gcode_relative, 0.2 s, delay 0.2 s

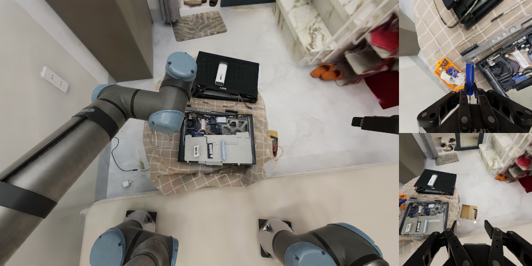R 375 -361 322, 47 1 -88, 0 -100 -1, 72. L 496 176 69, 4 29 -96, -57 -78 -26, 20. Camera 228 23 628, 32 4 -95, 5 -100 -3

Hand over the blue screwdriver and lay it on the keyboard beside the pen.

T1 G91 G1 X6.6 Y48.2 Z-25.1 A8.3 B4.4 C3.1 S45.1
T2 G91 G1 X-26.0 Y-39.4 Z11.4 A-10.6 B2.3 C5.7 S0.0
